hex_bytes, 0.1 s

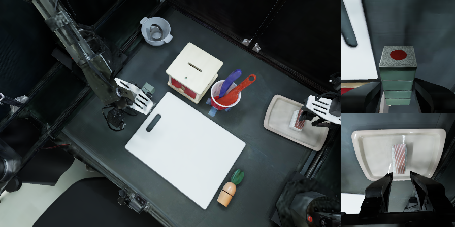R 463 632 127, 0 100 -2, 90 -1 -43, 37. L -104 637 231, 21 92 33, -82 -2 58, 35. Camera 703, -2 97 24, 100 2 0

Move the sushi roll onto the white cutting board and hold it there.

7FF8007F38008008006C2800807807800800800FFF
